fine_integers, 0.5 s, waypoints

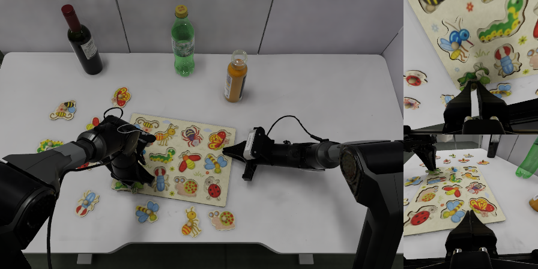R 359 -77 17, 23 85 -47, 97 -26 0, 0. L 268 177 29, -14 8 -99, -42 -91 -1, 11. Camera 9 -3 847, 44 0 -90, 1 -100 1
35924,-7679,1727,-17925,-13672,-10793,0,26795,17678,2890,-30137,6583,2335,1106

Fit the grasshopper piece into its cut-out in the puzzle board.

35867,-8141,956,-18220,-13731,-10573,0,27667,17352,3397,-30243,6619,1979,0
